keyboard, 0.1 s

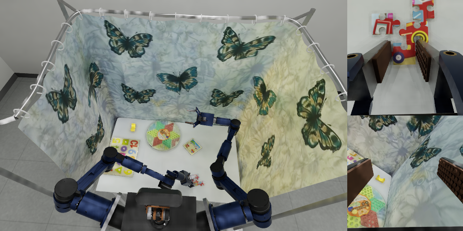R 102 1065 728, -99 1 17, 12 -66 74, 75. L 157 1372 388, 45 88 12, 26 0 -97, 31. Camera 1390, 1 82 57, 100 -2 0

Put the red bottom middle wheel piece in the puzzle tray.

L> x6
